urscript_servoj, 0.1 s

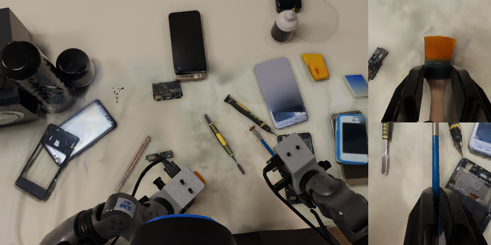R joints 3 -66 8 -35 57 48 3, 201 -184 40, 43 32 -84, 58 -82 -2, 7. L joints -24 32 -42 -44 -89 74 70, 155 2 37, 39 -43 -81, -74 -67 0, 26. Camera 107 7 958, 19 0 -98, -2 -100 0
servoj([0.0605, -1.1558, 0.1329, -0.6068, 1.0007, 0.8427, 0.0478]) # right
rq_move(235) # right
servoj([-0.4135, 0.5640, -0.7356, -0.7677, -1.5537, 1.2832, 1.2136]) # left
rq_move(174) # left

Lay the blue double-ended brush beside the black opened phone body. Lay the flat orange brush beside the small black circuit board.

servoj([0.0869, -1.1527, 0.1626, -0.5598, 0.9326, 0.7875, 0.0792]) # right
rq_move(255) # right
servoj([-0.3699, 0.5649, -0.7877, -0.7662, -1.3996, 1.2777, 1.1046]) # left
rq_move(194) # left
